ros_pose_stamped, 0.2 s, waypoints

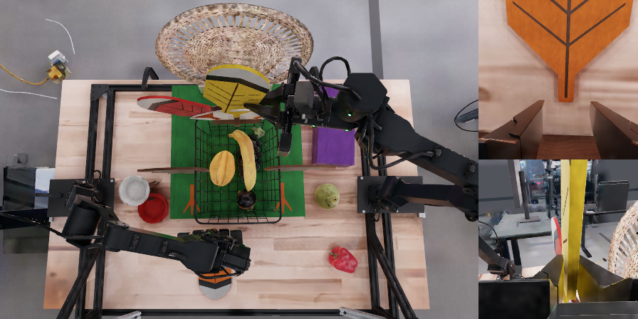R 175 -28 416, 16 98 -8, 99 -16 -3, 6. L -123 74 57, 0 1 -100, -4 100 1, 32. Camera -2 -3 920, 13 -1 -99, 0 -100 1
right_pose: {position: {x: 0.1746, y: -0.0282, z: 0.4159}, orientation: {x: -0.568, y: -0.469, z: -0.510, w: 0.445}}
right_gripper: {position: 0.0057}
left_pose: {position: {x: -0.1233, y: 0.0739, z: 0.0568}, orientation: {x: -0.018, y: 1.000, z: 0.003, w: 0.001}}
left_gripper: {position: 0.0316}

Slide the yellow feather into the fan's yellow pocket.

right_pose: {position: {x: 0.1783, y: -0.0292, z: 0.4179}, orientation: {x: -0.565, y: -0.480, z: -0.500, w: 0.447}}
right_gripper: {position: 0.0000}
left_pose: {position: {x: -0.1233, y: 0.0739, z: 0.0567}, orientation: {x: -0.018, y: 1.000, z: 0.003, w: 0.001}}
left_gripper: {position: 0.0322}
